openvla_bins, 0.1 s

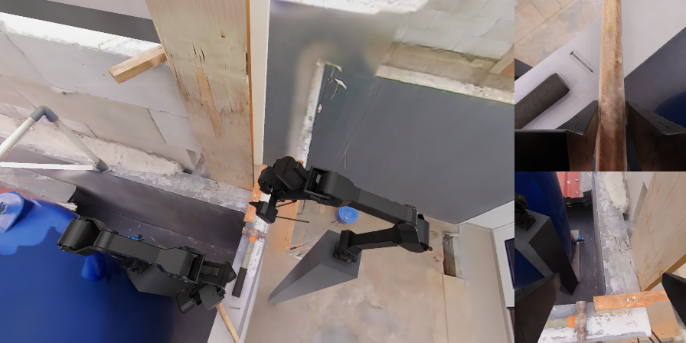R 2 59 757, -71 8 70, 36 -82 45, 86. L -139 408 808, 24 76 60, -83 48 -28, 18. Camera 975, 1 -49 -87

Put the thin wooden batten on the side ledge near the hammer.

128 128 128 128 128 128 255 127 145 130 128 133 141 0
